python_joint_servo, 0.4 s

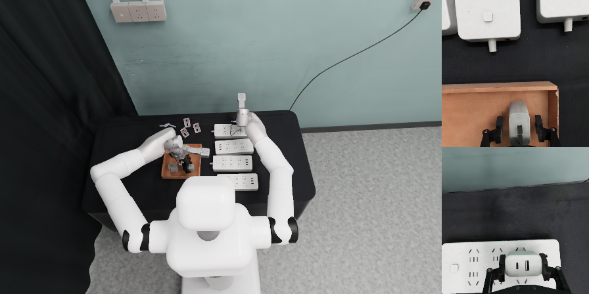R joints 70 12 -64 -40 95 47 -40, 685 -173 82, 52 -2 -85, -6 -100 -1, 48. L joints -86 36 107 -82 -28 35 -54, 443 115 43, -1 -21 -98, -100 8 0, 47. Camera -197 -34 1317, 51 -2 -86, -5 -100 -1
right.servo_j([1.229, 0.204, -1.124, -0.704, 1.653, 0.828, -0.704])
right.gripper.move(0.048)
left.servo_j([-1.493, 0.621, 1.873, -1.438, -0.496, 0.611, -0.951])
left.gripper.move(0.047)

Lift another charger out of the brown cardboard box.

right.servo_j([1.226, 0.203, -1.127, -0.700, 1.653, 0.828, -0.699])
right.gripper.move(0.003)
left.servo_j([-1.492, 0.621, 1.873, -1.439, -0.495, 0.612, -0.951])
left.gripper.move(0.044)
